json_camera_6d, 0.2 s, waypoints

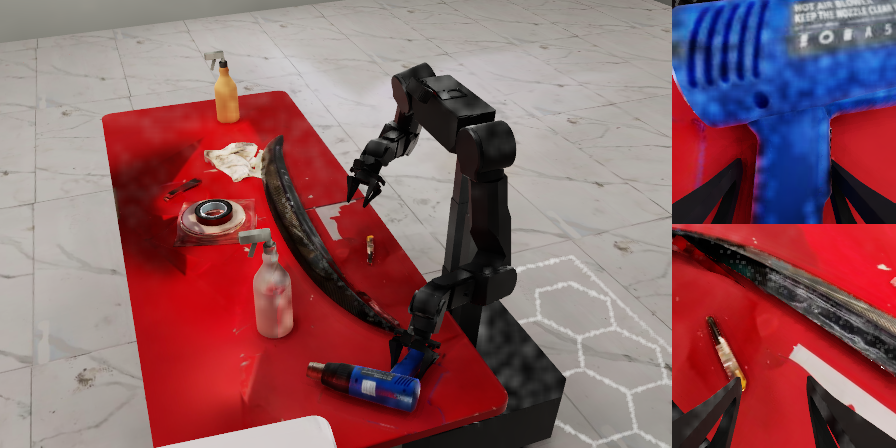R 64 -69 2039, -39 91 -14, -85 -30 43, 52. L 165 348 1590, -31 95 0, -87 -29 40, 63. Camera 1208, 0 -83 -56
{"right": {"position": [0.064, -0.069, 2.039], "rotation": [-0.355, -0.287, -0.890, -0.851, -0.296, 0.434], "gripper": 0.052}, "left": {"position": [0.165, 0.348, 1.590], "rotation": [-0.376, -0.121, -0.919, -0.873, -0.286, 0.395], "gripper": 0.063}}

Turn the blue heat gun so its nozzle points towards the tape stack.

{"right": {"position": [0.064, -0.069, 2.038], "rotation": [-0.355, -0.287, -0.890, -0.851, -0.295, 0.435], "gripper": 0.052}, "left": {"position": [0.176, 0.349, 1.569], "rotation": [-0.499, -0.164, -0.851, -0.774, -0.358, 0.522], "gripper": 0.022}}
